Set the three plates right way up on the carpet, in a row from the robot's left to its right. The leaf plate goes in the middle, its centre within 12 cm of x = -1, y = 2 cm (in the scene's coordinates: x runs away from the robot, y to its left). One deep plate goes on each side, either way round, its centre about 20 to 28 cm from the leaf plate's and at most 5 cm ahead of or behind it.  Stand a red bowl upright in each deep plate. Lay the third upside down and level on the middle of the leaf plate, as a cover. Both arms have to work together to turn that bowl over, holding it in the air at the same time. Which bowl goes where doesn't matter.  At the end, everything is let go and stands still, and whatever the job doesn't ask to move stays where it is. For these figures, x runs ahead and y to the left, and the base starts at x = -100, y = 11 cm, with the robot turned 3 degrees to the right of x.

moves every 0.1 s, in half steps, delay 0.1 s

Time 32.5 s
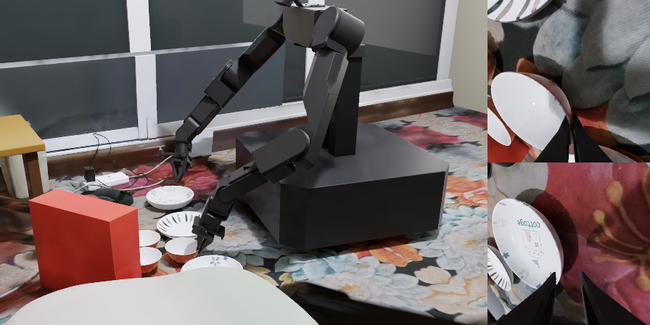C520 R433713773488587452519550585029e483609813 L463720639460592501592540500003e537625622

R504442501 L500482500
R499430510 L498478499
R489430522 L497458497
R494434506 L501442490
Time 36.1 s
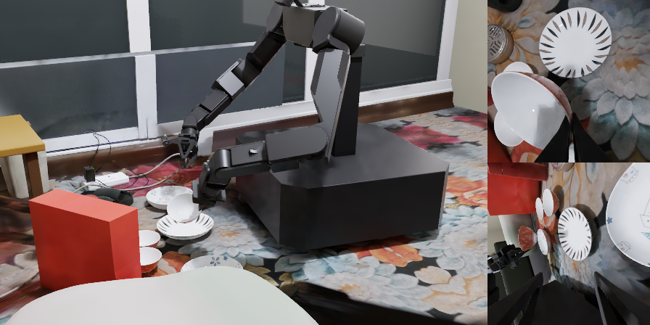C520 R445681734492556417503583556061e492610821 L465688651467582547593522528003e547620610

R530478426477494499500e519542474 L509484511523494493497
R530474426475494500500e520542471 L507486511525494493497
R530476426476496503500 L507486511525492493497
R531480428479494502500 L507486511523492493497
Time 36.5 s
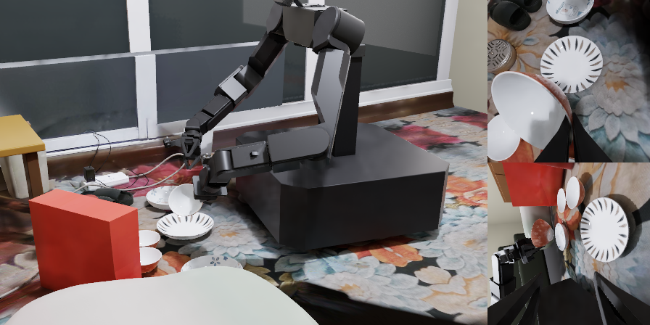C520 R450676720495542409500591542061e494616816 L466682655468573560593513534003e548621611

R529476429477492501500 L508486515526494491497
R526480431479494500500 L506486514525494493497
R521484433479494500500 L503486516523492493497
R517482434479494502500e511538453 L507486519526492491497
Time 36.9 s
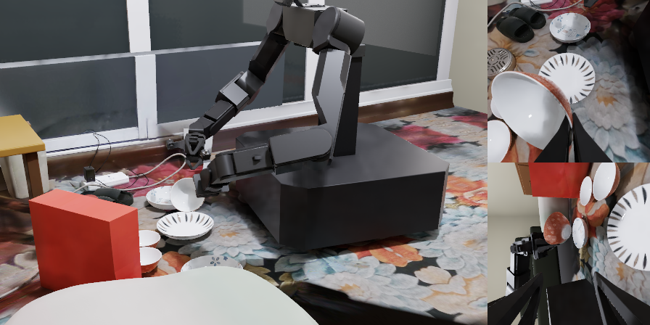C520 R455669706499527404495596527061e495622809 L467677657468563570592503540003e550621611

R513486433481496500500e511538447 L503486522527494494497
R505494458488500498500 L500496519516496495497
R506500460490498499500 L501494523516496495497
R501494450485498501500 L502486528525496495497
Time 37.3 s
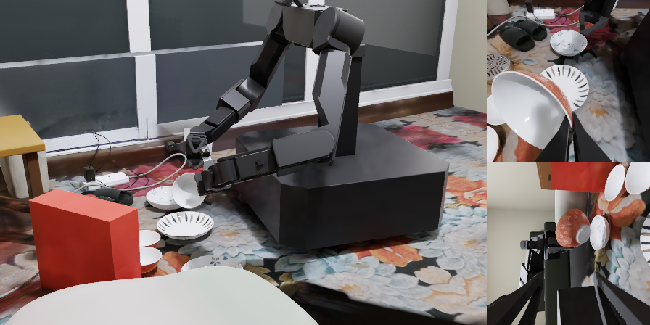C520 R458664694502514401493599514061e496627800 L468673659467554577590494543003e551623611

R502490434483496501500 L504486528527496494497e499506504
R500488446487496500500 L502494521518496495497e496500501
R492498479 L508496521519498493497
R492510504 L511480526530496491497
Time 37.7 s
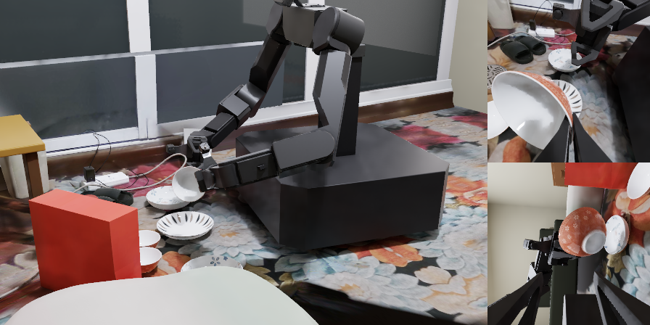C520 R460661684505504400492600503061e496631792 L468668663465541584588485544003e552623612

R493514508 L511482526533494489497
R496512507e511508499 L511490525528494490497
R496512507e511508499 L505490525525496493497
R492508504 L502496521516498497497e494500500
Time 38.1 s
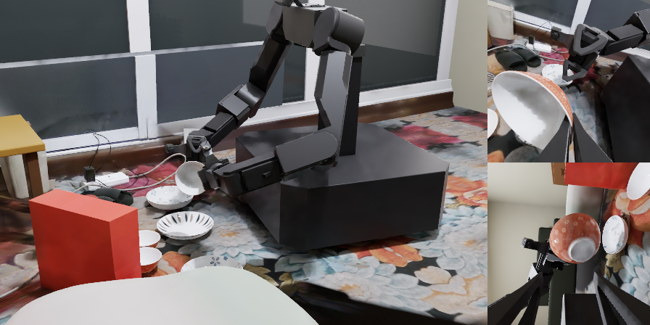C520 R458660685506505400490599504061e496631792 L470662666463525589585472544003e554624613

R506514500 L498496518514498496497e492498498
R506512500 L510502520510502495497
R506508500 L503496509510498495497
R505504497 L505496510512498495497
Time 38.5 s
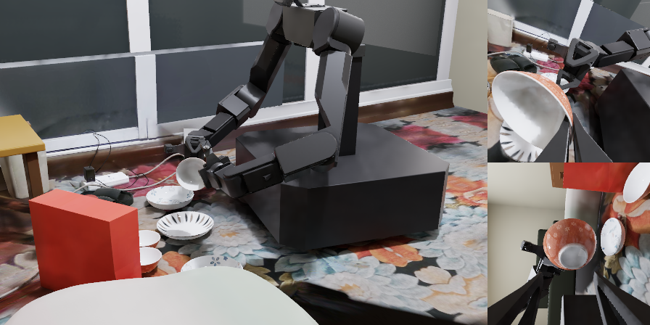C520 R458662686504505400491599505061e496631792 L469659669461516591584466542003e554625613

R501500496 L508500513512500495497
L510500516512500495497
L508506513506502495497e495498496
L507510511e495498496
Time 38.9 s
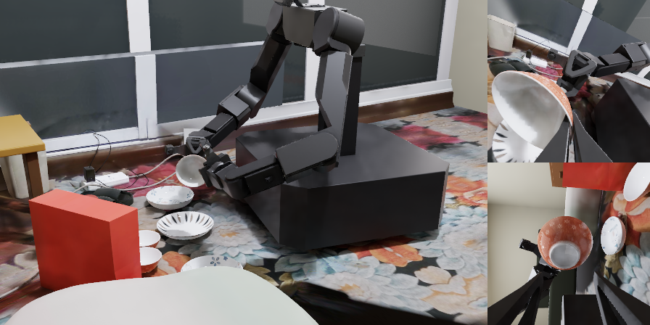C520 R458662685505505400492600505061e497631792 L469657670459510591582461541003e554625614

L506510506
L501504503
L501504503
L501504503
hold
